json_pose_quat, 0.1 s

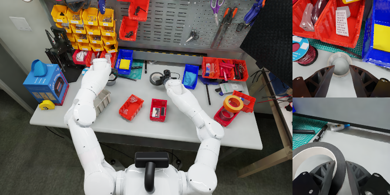R 742 -106 88, 79 14 -59, 18 -98 1, 18. L 727 288 147, 60 10 -80, 14 -99 -2, 27. Camera -100 27 1089, 55 -1 -84, 0 -100 1
{"right": {"position": [0.742, -0.106, 0.088], "rotation": [0.039, -0.889, -0.083, -0.449], "gripper": 0.018}, "left": {"position": [0.727, 0.288, 0.147], "rotation": [0.031, -0.945, -0.064, -0.318], "gripper": 0.027}}

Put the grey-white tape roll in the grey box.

{"right": {"position": [0.742, -0.107, 0.088], "rotation": [0.038, -0.889, -0.082, -0.449], "gripper": 0.000}, "left": {"position": [0.728, 0.298, 0.137], "rotation": [0.033, -0.944, -0.059, -0.322], "gripper": 0.028}}
